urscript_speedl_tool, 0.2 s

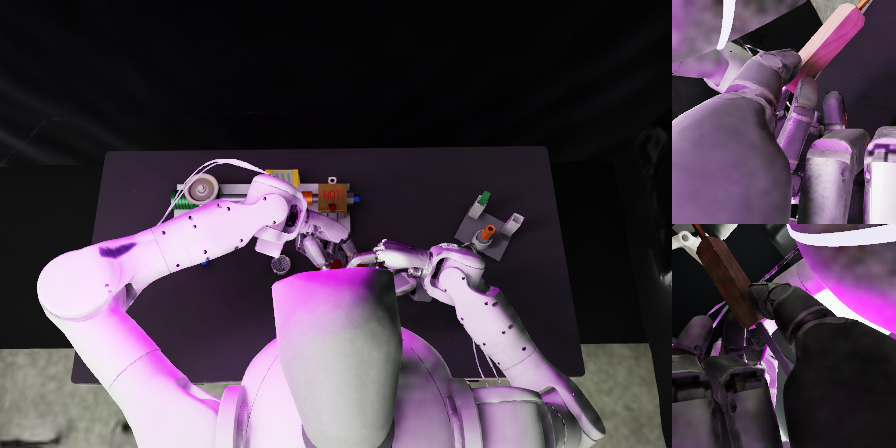R 29 1004 240, -83 22 -51, 54 13 -83, 12, tips -44 -84 196, -44 -103 196, -28 -77 98, -6 -78 91, 12 -85 82. L 11 1003 255, 25 55 -80, 45 66 60, 30, tips -47 77 196, -47 117 196, -26 79 99, -6 81 93, 13 87 83. Camera 1262, 0 94 35, 100 0 0

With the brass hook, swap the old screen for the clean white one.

speedl(in_tool([0.000, 0.000, 0.000, 0.00, 0.00, 0.00]), a=5) # right
rq_move(255) # right
set_thumb([0.000, 0.000, 0.000]) # right
set_index([0.000, 0.000, 0.000]) # right
set_middle([0.000, 0.000, 0.000]) # right
set_ring([0.000, 0.000, 0.000]) # right
set_little([0.000, 0.000, 0.000]) # right
speedl(in_tool([0.001, 0.000, 0.027, 0.01, 0.01, -0.04]), a=5) # left
rq_move(176) # left
set_thumb([0.000, 0.000, 0.000]) # left
set_index([0.000, 0.000, 0.000]) # left
set_middle([0.000, 0.000, 0.000]) # left
set_ring([0.000, 0.000, 0.000]) # left
set_little([0.000, 0.000, 0.000]) # left
